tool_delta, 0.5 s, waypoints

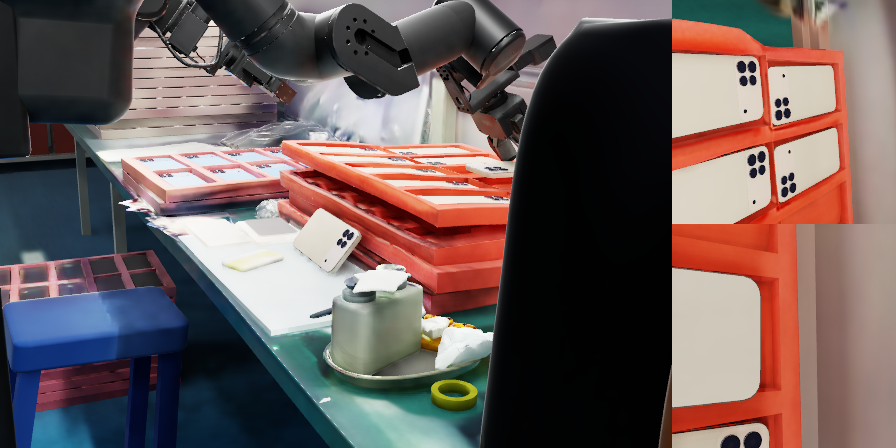R 303 249 1274, 51 83 22, 39 1 -92, 79. L -80 170 1452, 76 61 23, 29 0 -96, 107. Camera 403, 0 26 96, 100 -1 0

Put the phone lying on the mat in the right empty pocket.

R512499521500497499488
